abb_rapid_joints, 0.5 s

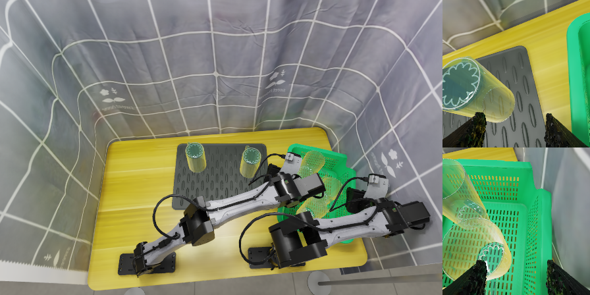R joints -79 76 64 -58 -43 -57, 166 -484 197, 72 -13 -68, -23 -97 -6, 46. L joints -74 138 138 -70 -48 -44, 270 -238 179, 78 -1 -63, -23 -93 -27, 45. Camera -92 -31 992, 49 -2 -87, -4 -100 0
T_ROB_R: MoveAbsJ [-79.4,76.0,64.4,-57.5,-43.0,-56.8], vmax, fine, tool0;
T_ROB_R: g_MoveTo 46.1;
T_ROB_L: MoveAbsJ [-74.0,137.6,137.6,-70.0,-48.2,-43.8], vmax, fine, tool0;
T_ROB_L: g_MoveTo 45.4;

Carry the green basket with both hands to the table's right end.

T_ROB_R: MoveAbsJ [-79.2,75.6,63.6,-56.8,-42.4,-57.2], vmax, fine, tool0;
T_ROB_R: g_MoveTo 45.9;
T_ROB_L: MoveAbsJ [-74.0,136.2,138.0,-71.6,-47.4,-45.8], vmax, fine, tool0;
T_ROB_L: g_MoveTo 46.3;
